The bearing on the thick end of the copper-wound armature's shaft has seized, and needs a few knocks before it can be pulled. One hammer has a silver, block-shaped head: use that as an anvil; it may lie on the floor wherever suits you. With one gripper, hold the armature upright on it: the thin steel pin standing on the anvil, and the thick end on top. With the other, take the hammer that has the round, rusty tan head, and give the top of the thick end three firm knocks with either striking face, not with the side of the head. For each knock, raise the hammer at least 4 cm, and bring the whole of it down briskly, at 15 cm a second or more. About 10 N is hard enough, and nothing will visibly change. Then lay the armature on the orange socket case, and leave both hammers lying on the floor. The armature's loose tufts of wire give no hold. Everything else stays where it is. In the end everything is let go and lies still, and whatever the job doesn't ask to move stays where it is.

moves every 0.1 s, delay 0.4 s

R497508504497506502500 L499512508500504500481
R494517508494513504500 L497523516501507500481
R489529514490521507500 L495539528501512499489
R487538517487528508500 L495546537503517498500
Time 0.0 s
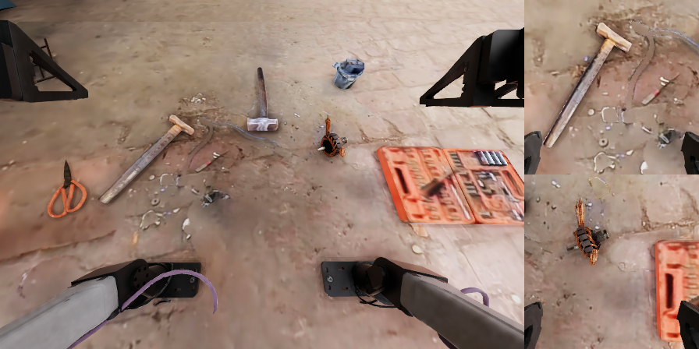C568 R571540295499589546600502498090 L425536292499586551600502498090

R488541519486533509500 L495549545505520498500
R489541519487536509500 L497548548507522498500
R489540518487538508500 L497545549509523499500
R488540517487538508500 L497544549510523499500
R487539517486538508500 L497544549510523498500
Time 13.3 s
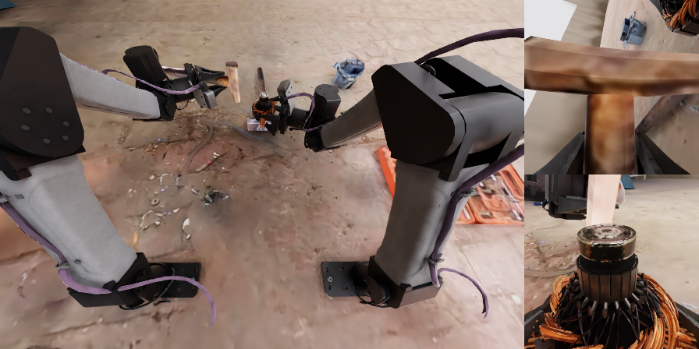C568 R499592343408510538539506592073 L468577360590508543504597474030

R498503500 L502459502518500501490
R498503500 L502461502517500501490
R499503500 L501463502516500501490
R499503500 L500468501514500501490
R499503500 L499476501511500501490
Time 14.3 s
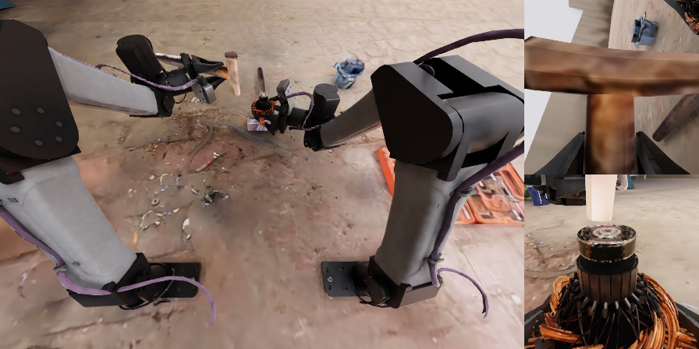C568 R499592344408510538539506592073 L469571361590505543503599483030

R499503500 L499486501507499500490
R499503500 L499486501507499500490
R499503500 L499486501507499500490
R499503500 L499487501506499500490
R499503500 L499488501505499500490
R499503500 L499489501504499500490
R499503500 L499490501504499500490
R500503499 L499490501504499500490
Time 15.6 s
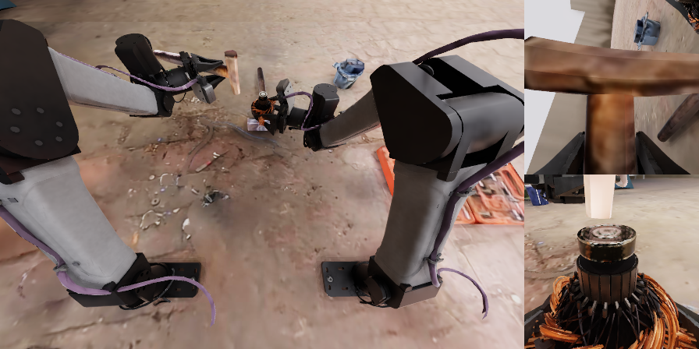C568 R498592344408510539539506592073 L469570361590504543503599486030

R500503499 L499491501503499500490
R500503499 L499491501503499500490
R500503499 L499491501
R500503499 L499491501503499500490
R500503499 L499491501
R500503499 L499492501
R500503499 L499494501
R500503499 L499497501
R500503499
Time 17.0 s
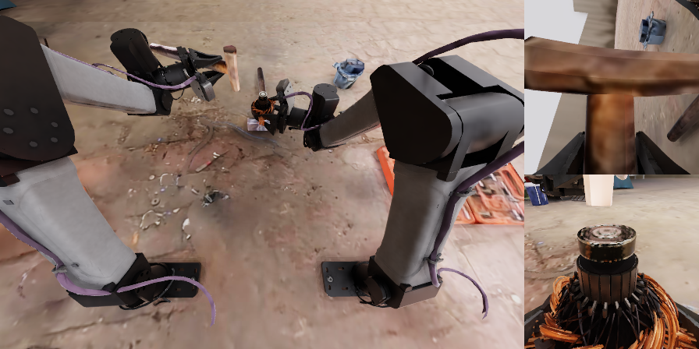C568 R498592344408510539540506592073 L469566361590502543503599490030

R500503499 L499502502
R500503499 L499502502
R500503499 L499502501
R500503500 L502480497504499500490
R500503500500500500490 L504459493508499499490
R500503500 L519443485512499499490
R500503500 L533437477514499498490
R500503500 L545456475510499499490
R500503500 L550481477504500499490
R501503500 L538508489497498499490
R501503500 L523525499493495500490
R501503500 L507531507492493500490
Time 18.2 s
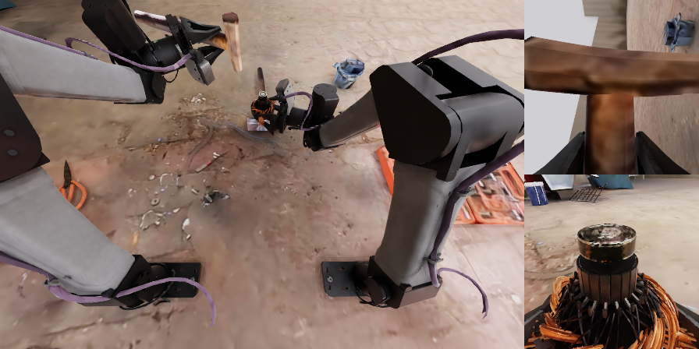C568 R498592344408510539540506592073 L475546356591495542503600505030

R501503500 L495527512493491501490
R501503500 L493554519487492502490
R501503499 L495586524481494503490
R501503500 L496618525473495504490
R501503500 L497644526467495505490
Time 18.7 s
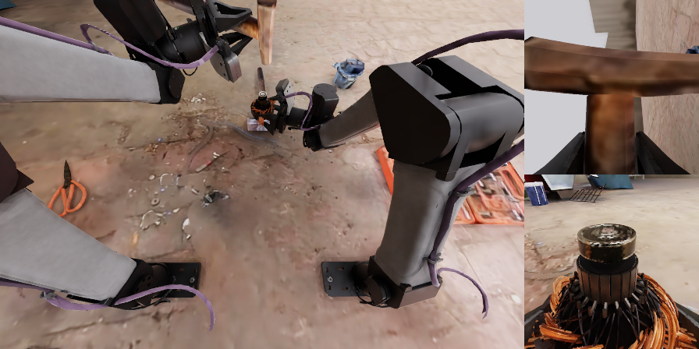C568 R498592344408510539540506592073 L492539348593491536505599510030

R501503499 L495587515478495504490
R501503500 L494515503494496502490
R501503499 L493451490510497500490
R501503499 L493422482518498499490
R501503499 L493436485517498499490
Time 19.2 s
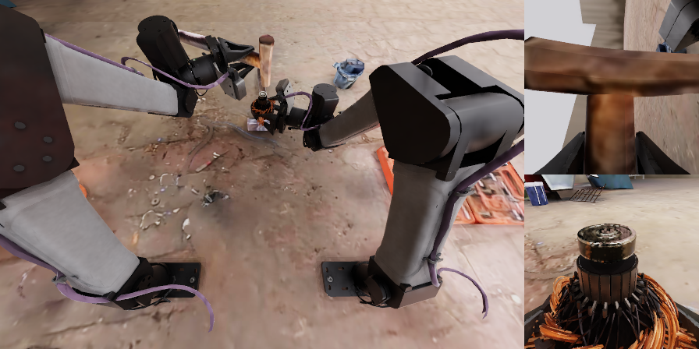C568 R498592344408510539540506592073 L491561354592499540503600494030

R501503500 L494467491511498500490
R501503499 L497536507495498502490
R501503499 L499593521479498504490
R501503500 L499628525470498505490
R501503500 L499648524465498505490
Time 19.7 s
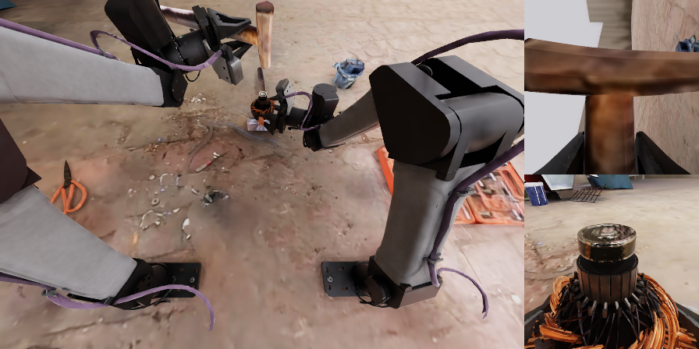C568 R498592344408510539540506592073 L491541350591492541505600508030

R501503499 L497584512479498503490
R501503500 L496511501495498501490
R500500500 L500500500500500500490
L500500500
L500506501
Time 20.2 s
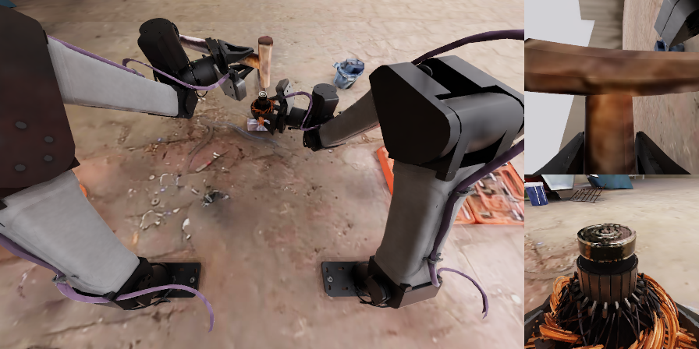C568 R498592344408510539540506592073 L491562355591500541503600494030

L499510501
L499509501
R500502500 L496488498503498501490
R500503500 L493467494508497501490
R500503500 L492450490512497500490
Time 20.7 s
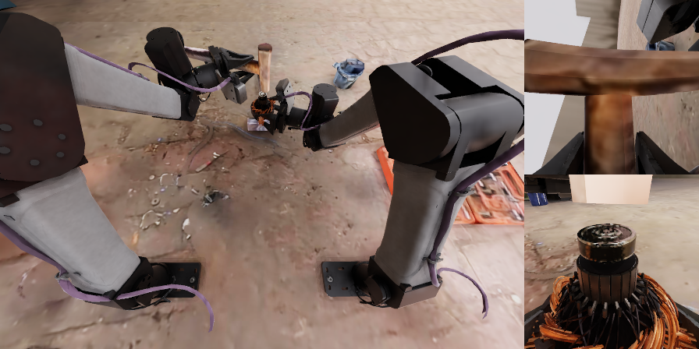C568 R498592344408510539540506592073 L491563355591500542504600491030

R501503500 L491441486515498500490
R501503499 L493464489511498500490
R501503499 L495492495504498501490
R501503499 L497548509491498503490
R501503499 L498591520480498504490
R501503499 L498623522473498505490
R501503499 L498647522467498505490
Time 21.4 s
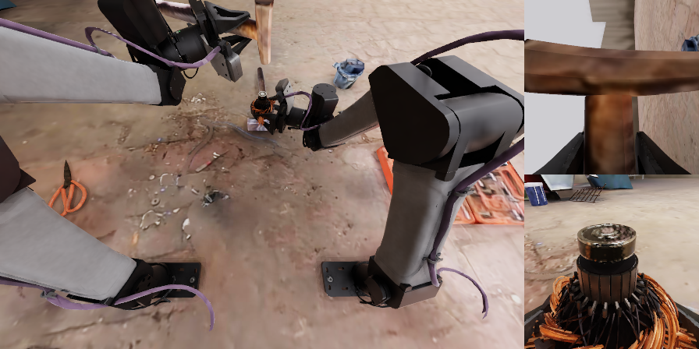C568 R498592344409510539540506591073 L490540350591491541506599509030

R501503499 L497592512478499504490
R501503499 L495524501492498502490
R500500500 L500500500500500500490
L500500500
L500504501
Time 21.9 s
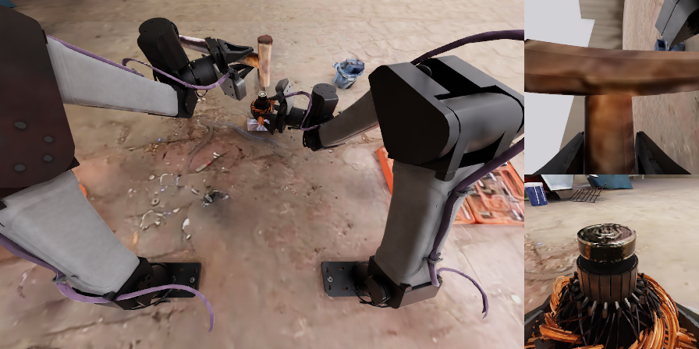C568 R498592344409510539540506591073 L491562355591500542503600494030

L499506501
L499506501
L498491501
L498477501
L490468499495496502490
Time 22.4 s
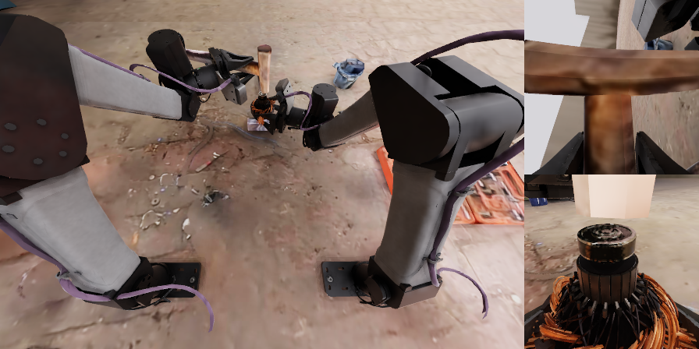C568 R498592344409510539540507591073 L491564355591501542503600491030

L482462497492491503490
L471474495487486506490
L462493496482481508490
R500469501506500501490 L455520497476478509490
R499438503513499503490 L452543497469476510490
R510418498511502503490 L454558495465476509490
R521399493512504503490 L455561493464477509490
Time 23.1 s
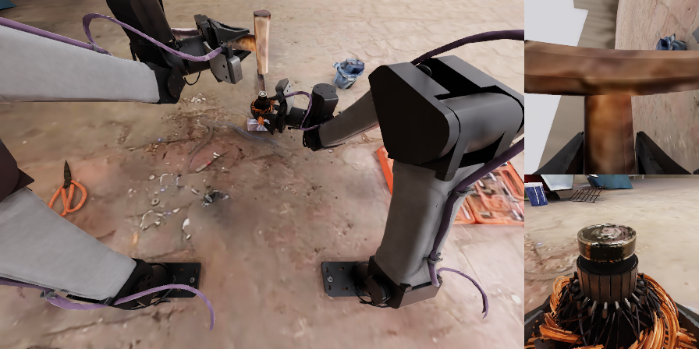C568 R498592344409510539540507591073 L488546352588503547503599488030

R540400486507509502490 L457558490466478506490
R554403484506512502490 L459552489468479503490
R567417485502516501490 L460550487469479500490
R571433486498518501490 L460551487468478499490
R569445483494518500490 L460553485468478498490
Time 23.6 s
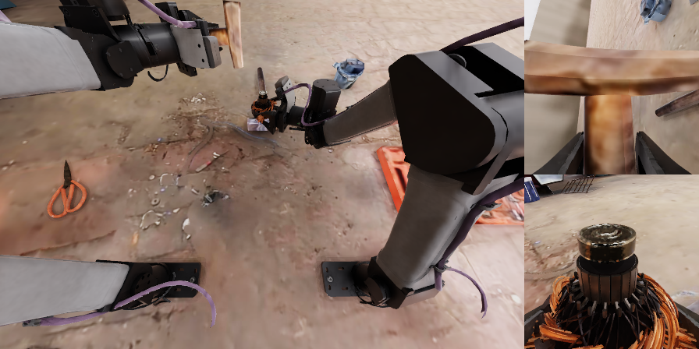C568 R499590342411519542545517588073 L471548350571525566501593464030

R565450481493517500490 L460555484468478497490
R563450480492516500490 L460556483467478496490
R563449480493516499490 L461557481467478496490
R563452480492516499490 L461557480467478495490
R563453481492516498490 L462556480468478494490
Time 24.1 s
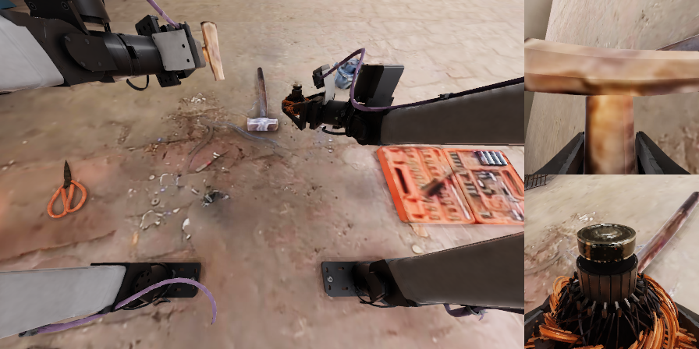C568 R524581334427538557568532566073 L457556347553544573513580442030

R563451484493516498490 L462556481469478490490
R563449486494517497490 L462557481470477487490
R563450486494517496490 L463561481470477484490
R563453484493517496490 L464567481468478483490
R563457483492518495490 L467574479467478481490
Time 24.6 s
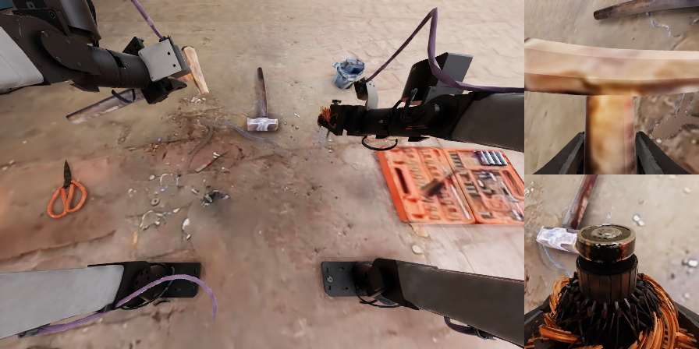C568 R550584323448565555585545527073 L443566342537562570533561428030

R564463481490518495490 L469577476466479480490
R564471480487519495490 L471573475466479479490
R564477478485520496490 L473569474467479478490
R564478476484521495490 L479568475469480478490
R565476474484522494490 L486568473470482478490
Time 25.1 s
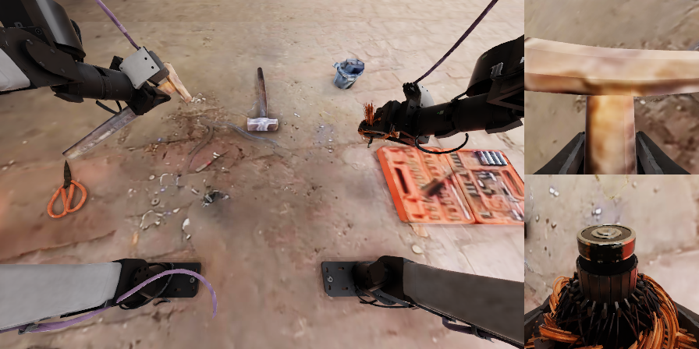C568 R578580312470586542591539485073 L426578339528571565563538432030

R565475472484522494490 L496567473474488481490
R565476470483523493490 L504566474478493484490
R561481469482523493490 L509564475481496487490
R555485468481524493490 L511564476483497488490
R537494476488517495490 L512567473483498488490
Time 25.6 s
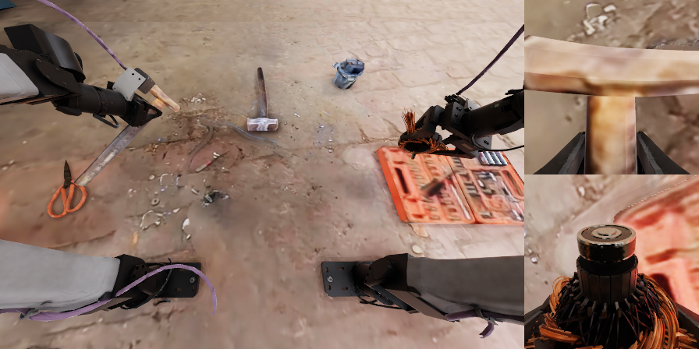C568 R601581303484597517586522454073 L414589337524577558580518443030

R522501483496512497490 L514570470481498488490
R509501490502507498490 L514567468481498488490
R505500496506505498490 L514561468481498488490
R505504501507504498490 L514556468481498488490
R507508503508504498490 L515556467481498488490
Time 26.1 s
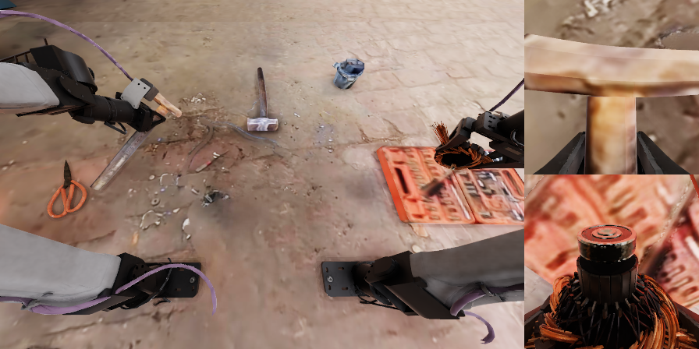C568 R623584294493599491574499433073 L412597339525577558582515445030

R507511504508504498490 L515556467481499488490
R507514504507504498490 L516555466481499487490
R507515504507504499490 L516555466481499487490
R508514505507504498490 L516555466481499487490
R508509505508504498490 L516555466481499487490
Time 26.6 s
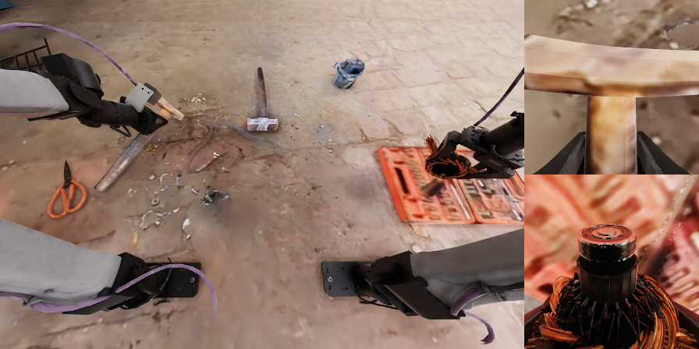C568 R622593291491599487573497431073 L412600339524578558582516446030

R508508504507504498490 L516555466481499487490
R508508504507504499517 L516554466481499487540
R508508504506504499517 L516551466481499488540
R507508504506504499516 L514541469483498489535
R506502503506504500500 L511538472483498491500
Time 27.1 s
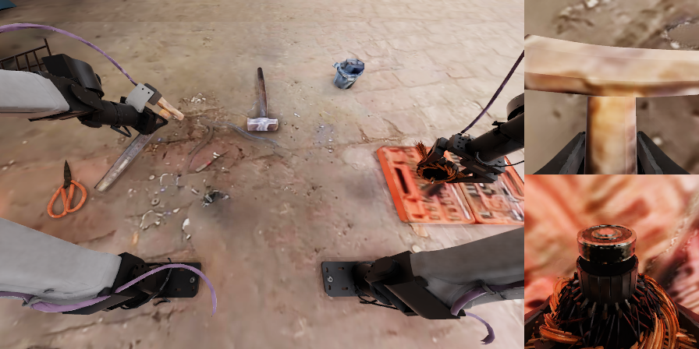C568 R622597290491599486573497431073 L412600339524578558582516446030

R506496503507504500500 L511539470482498492500
R505495503506504500500 L510540469481498492500
R504495502506504500500 L510540469481498493500
R504495502506504500500 L510540469481498493500
R505495502506504500500 L510540469481498493500
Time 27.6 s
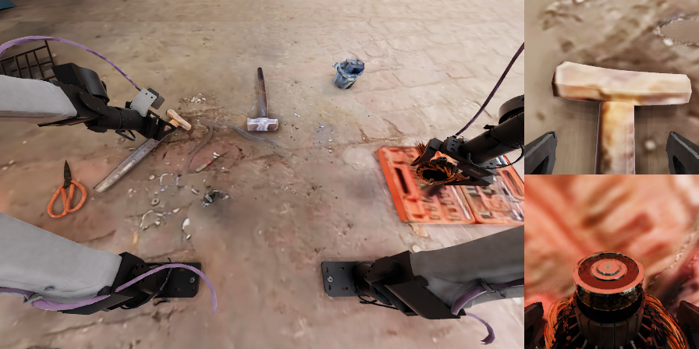C568 R623601291492599487573497431089 L413603338528577558582512444070

R504495502506504500500 L510540469481498493500
R504472502506504500500 L510517469481498493500
R504449502506504500500 L510494469481498493500
R505427502506504500500 L509470471483498493500
R503416500506504500500 L506446477487498495500
R497436494505504501500 L506459479488498496500
R493461489503504503500 L507486476487498495500
R491480487502504504500 L509515471483498494500
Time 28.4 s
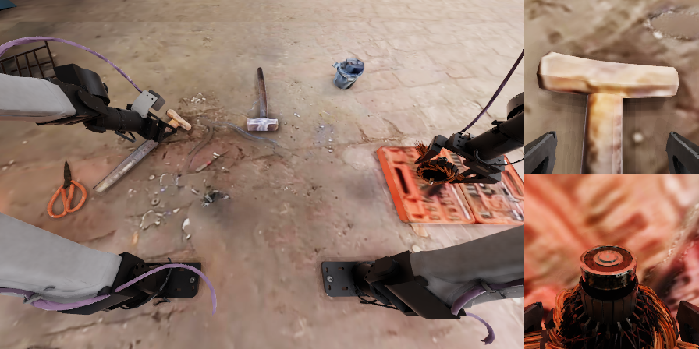C568 R624595292493599488573497431089 L414602336530579554583507444070

R495483492504504502500 L509526471482498493500
R499484496505504501500 L508524474484498494500
R500484497506504500500 L507523476485498495500
R501484498506504500500 L507522477485499495500
R502484499507504499500 L507522477486499495500
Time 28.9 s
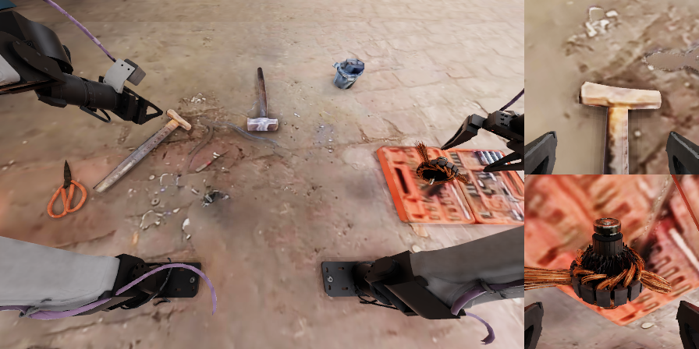C568 R625581293492599488573497431089 L414584337529578556583510445070

R502484499507504499500 L506522478486499495500
R502484500507504499500 L506521479486499495500
R502484500507504499500 L506521479486499495500
R502484500507504499500 L506521479486499495500
R502484500507504499500 L506521480487499496500
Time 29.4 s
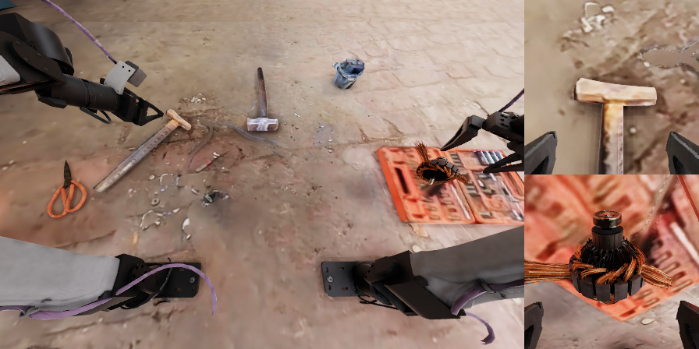C568 R624580292491599486573497431089 L414585336529578555583508445070

R502484499507504499500 L506520480487499496500
R501485500507504499500 L505519482488499496500
R501486500506503499500 L505519482488499496500
R501490501505502500500 L505519483489499496500
R501492501504502500500 L505519483489499496500
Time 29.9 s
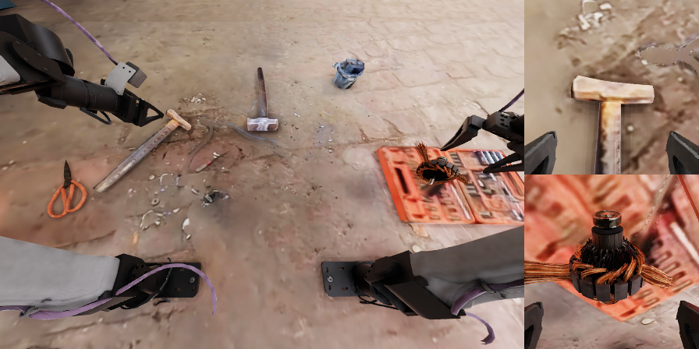C568 R624580292491599487572497431089 L414585335530579554583507444070

R501492501504502500500 L505518483489499496500
R501492501504502500500 L505518483489499496500
R501492501504502500500 L505519483489499496500
R501492501504502500500 L505519483489499496500
R501492501504502499500 L505519483489499496500
R500493501503501499500 L505518483489499496500
R500495501 L505519483489499496500
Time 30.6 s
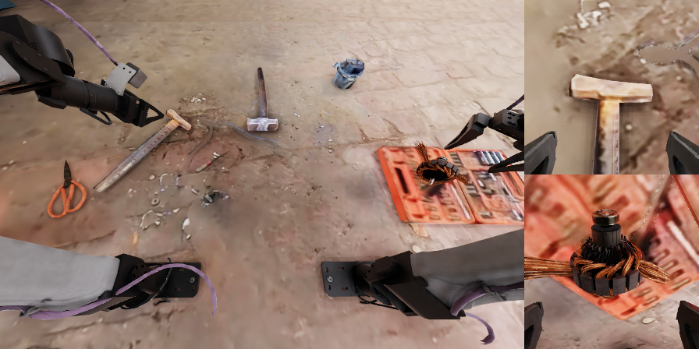C568 R624579292492599489572498430089 L414585335530579553583506444070

R500498501 L504518484489499497500
L504517485490499497500
L504517486490499497500
L504516487491499497500
L504516487491499497500
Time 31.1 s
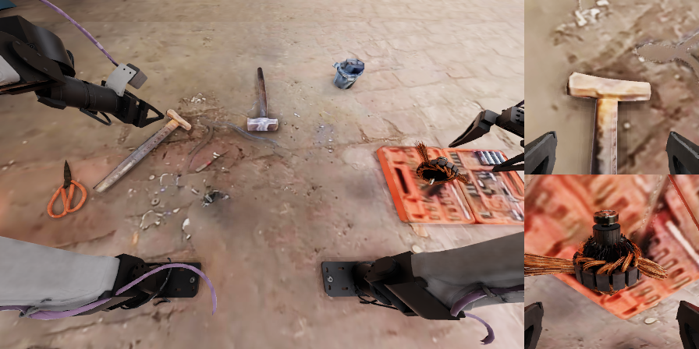C568 R624577292492599491570500429089 L415586334530580552583505444070

L503516487491499497500
L503516487491499497500
L504516487491499497500
L504516487491499497500
L504516487491499497500
L504516487491499497500
L504516487491499497500
L503515488492499498500
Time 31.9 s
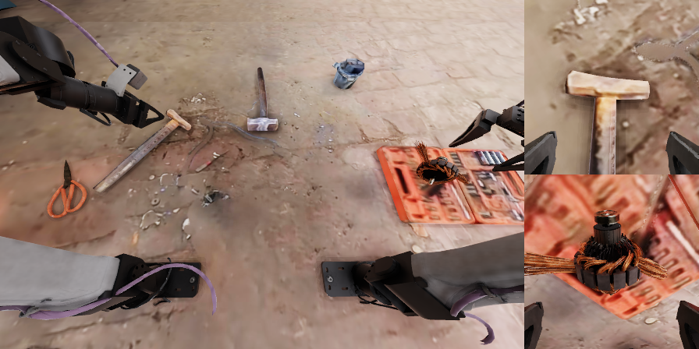C568 R624576292492599492570500429089 L415586334530580552583505444070

L502511491494499498500
L501507494496499499500
L501505495
L501505496
L500504496
L500504497
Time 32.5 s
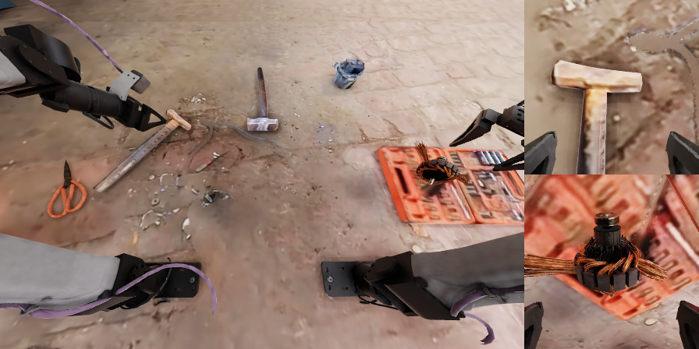C568 R624576292492599492570500429089 L415589332532582548583499445070

L500504497
L500504497
L500504497
L500504497
L500504497
L500504497
L500504497
L500503497
L500502498
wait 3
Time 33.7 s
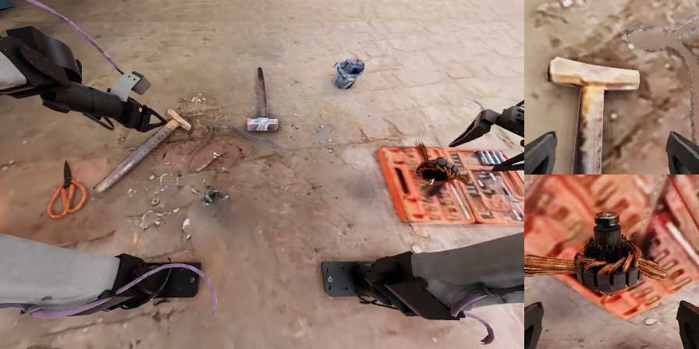C568 R624577292492599492570500429089 L416589331532582546584498445070

hold
hold
hold
hold
hold
hold
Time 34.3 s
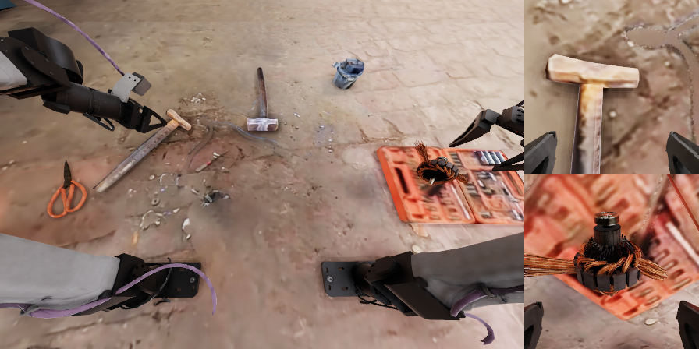C568 R624577292492599492570500429089 L416590331532583546584498446070

hold
hold
hold
hold
hold
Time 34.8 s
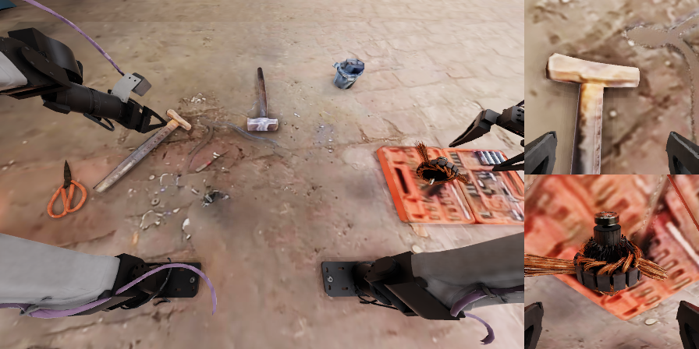C568 R624577292492599492570500429089 L416590331532583546584498446070

done
